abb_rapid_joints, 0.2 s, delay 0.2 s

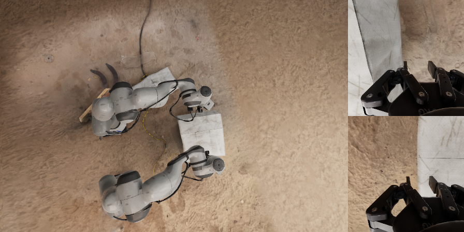R joints 12 23 -7 -104 4 127 10, 640 -192 172, -1 0 -100, 11 99 0, 45. L joints -5 30 3 -95 -2 124 6, 681 218 175, 0 0 -100, 11 99 0, 48. Camera 431 -49 1406, 4 18 -98, 98 -22 0
T_ROB_R: MoveAbsJ [11.8,23.5,-6.9,-104.3,3.5,127.1,10.3], vmax, fine, tool0;
T_ROB_R: g_MoveTo 45.0;
T_ROB_L: MoveAbsJ [-5.4,29.6,3.5,-94.5,-2.1,123.7,5.8], vmax, fine, tool0;
T_ROB_L: g_MoveTo 47.8;

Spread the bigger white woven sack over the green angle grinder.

T_ROB_R: MoveAbsJ [10.3,14.2,-8.3,-108.8,2.4,122.4,7.9], vmax, fine, tool0;
T_ROB_R: g_MoveTo 54.5;
T_ROB_L: MoveAbsJ [-2.0,25.1,4.7,-92.5,-2.2,117.2,10.2], vmax, fine, tool0;
T_ROB_L: g_MoveTo 55.3;
